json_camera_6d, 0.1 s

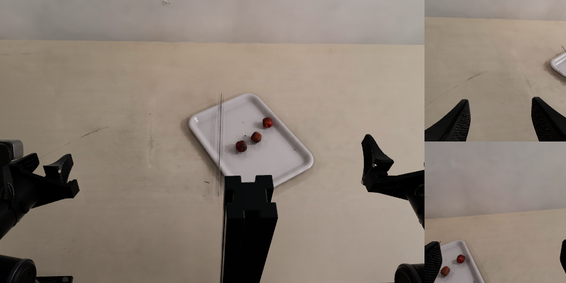R 287 5 580, -9 -72 69, 99 1 14, 100. L -265 33 623, 16 -46 87, 98 2 -18, 54. Camera 687, 0 -62 -78
{"right": {"position": [0.287, 0.005, 0.580], "rotation": [0.107, -0.695, -0.711, 0.990, 0.011, 0.139], "gripper": 0.100}, "left": {"position": [-0.265, 0.033, 0.623], "rotation": [-0.068, -0.887, -0.457, 0.984, 0.016, -0.177], "gripper": 0.054}}

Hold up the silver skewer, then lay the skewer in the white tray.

{"right": {"position": [0.287, 0.005, 0.580], "rotation": [0.107, -0.695, -0.711, 0.990, 0.011, 0.139], "gripper": 0.100}, "left": {"position": [-0.219, 0.039, 0.635], "rotation": [-0.005, -0.986, -0.165, 0.957, 0.043, -0.286], "gripper": 0.045}}
